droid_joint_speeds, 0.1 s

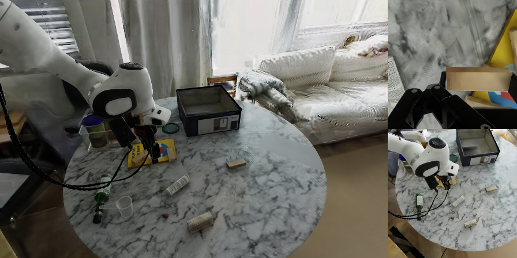R joints 4 23 -12 -118 11 144 3, 595 -81 77, 2 3 -100, 34 94 4, 75. Camera 230 -571 602, 65 51 -57, 60 -80 -2

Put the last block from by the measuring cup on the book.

[0.08, 0.27, -0.04, 0.43, 0.06, -0.18, 0.50, 0.60]
